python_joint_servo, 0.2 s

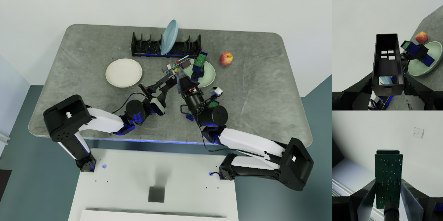R joints 55 61 27 65 16 66, 240 -61 387, 72 51 48, 51 8 -86, 35. L joints -56 94 30 67 -24 55, 304 -4 203, 86 -51 3, -29 -53 -79, 40. Camera -187 -29 920, 47 1 -89, 5 -100 2
right.servo_j([0.965, 1.068, 0.479, 1.135, 0.279, 1.151])
right.gripper.move(0.035)
left.servo_j([-0.971, 1.635, 0.524, 1.171, -0.427, 0.968])
left.gripper.move(0.040)

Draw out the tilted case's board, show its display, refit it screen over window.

right.servo_j([0.965, 1.007, 0.471, 1.220, 0.212, 1.137])
right.gripper.move(0.000)
left.servo_j([-1.019, 1.647, 0.543, 1.054, -0.465, 0.761])
left.gripper.move(0.000)
